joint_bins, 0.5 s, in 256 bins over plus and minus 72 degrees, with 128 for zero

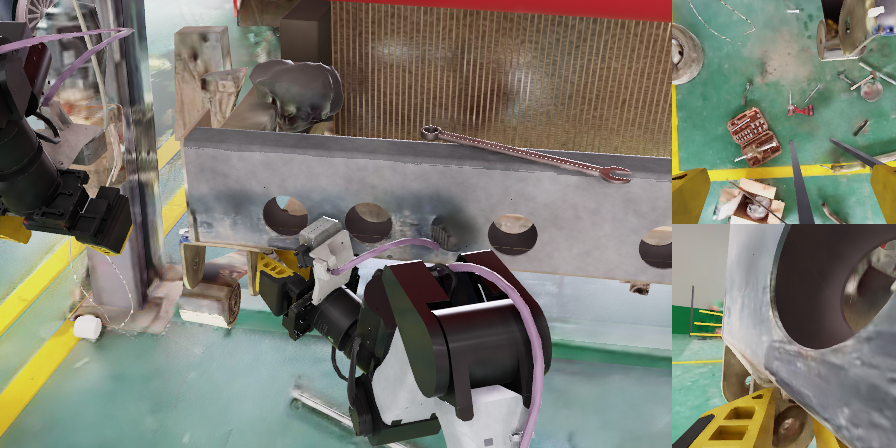R joints 29 117 52 86 -31 1, 398 87 1654, 46 83 31, 84 -52 17, 21. L joints 12 78 97 -83 7 12, 278 270 1721, 45 -2 -89, -3 -100 1, 94. Camera -426 -185 2178, 85 21 -49, 23 -97 0

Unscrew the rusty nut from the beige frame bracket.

128 128 128 128 128 128 27 128 128 128 128 128 128 255
